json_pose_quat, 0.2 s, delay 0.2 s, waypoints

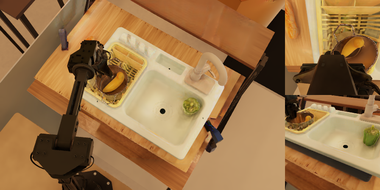R 312 166 101, 1 1 -100, 2 -100 -1, 7. Camera 126 -110 854, 25 17 -95, 55 -83 0
{"arm": {"position": [0.312, 0.166, 0.101], "rotation": [0.003, -1.000, -0.012, -0.003], "gripper": 0.007}}

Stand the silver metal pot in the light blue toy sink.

{"arm": {"position": [0.313, 0.165, 0.150], "rotation": [0.004, -1.000, -0.014, -0.002], "gripper": 0.000}}
